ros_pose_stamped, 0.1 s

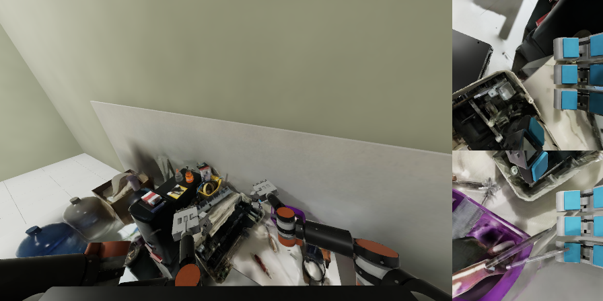R 633 -215 72, -22 -29 -93, -90 42 9, 27, tips -100 -67 135, -95 -105 132, -70 -123 129, -43 -136 124. L 463 128 109, -14 -14 -98, 62 76 -20, 27, tips -99 69 133, -94 106 130, -67 121 128, -39 132 120. Base. Camera 119 1 755, 87 0 -50, 0 -100 0
right_pose: {position: {x: 0.6328, y: -0.2153, z: 0.0717}, orientation: {x: 0.533, y: -0.825, z: 0.061, w: 0.174}}
right_gripper: {position: 0.0274}
right_thumb: {thumb_x: -0.0996, thumb_y: -0.0668, thumb_z: 0.1351}
right_index: {index_x: -0.0953, index_y: -0.1054, index_z: 0.1321}
right_middle: {middle_x: -0.0703, middle_y: -0.1226, middle_z: 0.1291}
right_ring: {ring_x: -0.0433, ring_y: -0.1364, ring_z: 0.1241}
left_pose: {position: {x: 0.4629, y: 0.1279, z: 0.1093}, orientation: {x: -0.337, y: -0.936, z: 0.090, w: 0.043}}
left_gripper: {position: 0.0267}
left_thumb: {thumb_x: -0.0991, thumb_y: 0.0688, thumb_z: 0.1334}
left_index: {index_x: -0.0936, index_y: 0.1064, index_z: 0.1302}
left_middle: {middle_x: -0.0670, middle_y: 0.1212, middle_z: 0.1281}
left_ring: {ring_x: -0.0388, ring_y: 0.1324, ring_z: 0.1203}
base: {forward: 0.0000, left: 0.0000, turn_left: 0.000}

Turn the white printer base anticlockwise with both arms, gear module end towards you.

right_pose: {position: {x: 0.6235, y: -0.2076, z: 0.1081}, orientation: {x: 0.530, y: -0.827, z: 0.069, w: 0.174}}
right_gripper: {position: 0.0396}
right_thumb: {thumb_x: -0.0996, thumb_y: -0.0645, thumb_z: 0.1367}
right_index: {index_x: -0.0997, index_y: -0.1119, index_z: 0.1358}
right_middle: {middle_x: -0.0743, middle_y: -0.1292, middle_z: 0.1328}
right_ring: {ring_x: -0.0470, ring_y: -0.1430, ring_z: 0.1282}
left_pose: {position: {x: 0.4631, y: 0.1285, z: 0.1405}, orientation: {x: -0.338, y: -0.936, z: 0.094, w: 0.038}}
left_gripper: {position: 0.0395}
left_thumb: {thumb_x: -0.0995, thumb_y: 0.0663, thumb_z: 0.1351}
left_index: {index_x: -0.0980, index_y: 0.1134, index_z: 0.1343}
left_middle: {middle_x: -0.0711, middle_y: 0.1283, middle_z: 0.1323}
left_ring: {ring_x: -0.0424, ring_y: 0.1392, ring_z: 0.1252}
base: {forward: 0.0000, left: 0.0001, turn_left: 0.000}
